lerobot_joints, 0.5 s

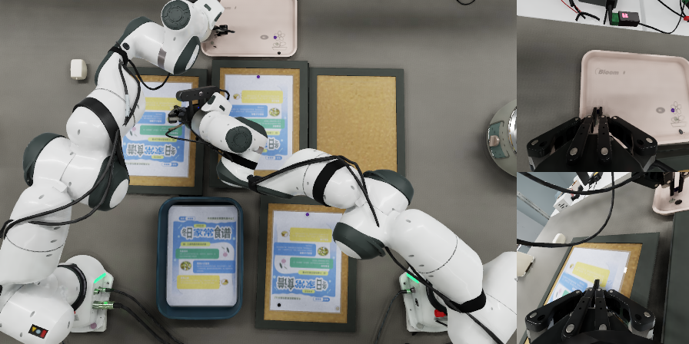R joints 50 78 6 -52 -21 175 58, 518 247 28, 39 59 -70, 31 -81 -50, 0. L joints -26 66 0 -59 1 144 -28, 763 139 21, 29 -14 -95, 0 -99 15, 9. Camera 209 -1 1267, 9 0 -100, 0 -100 0
{"right_j1.pos": 50.2, "right_j2.pos": 78.1, "right_j3.pos": 6.3, "right_j4.pos": -51.7, "right_j5.pos": -20.7, "right_j6.pos": 174.6, "right_j7.pos": 58.5, "right_grip.pos": 0, "left_j1.pos": -26.4, "left_j2.pos": 66.1, "left_j3.pos": -0.2, "left_j4.pos": -59.4, "left_j5.pos": 0.5, "left_j6.pos": 143.9, "left_j7.pos": -28.3, "left_grip.pos": 10}

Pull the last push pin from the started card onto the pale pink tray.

{"right_j1.pos": 50.3, "right_j2.pos": 79.6, "right_j3.pos": 6.5, "right_j4.pos": -50.3, "right_j5.pos": -20.6, "right_j6.pos": 174.2, "right_j7.pos": 58.1, "right_grip.pos": 0, "left_j1.pos": -25.9, "left_j2.pos": 66.8, "left_j3.pos": -1.2, "left_j4.pos": -56.6, "left_j5.pos": 2.0, "left_j6.pos": 142.6, "left_j7.pos": -28.0, "left_grip.pos": 0}
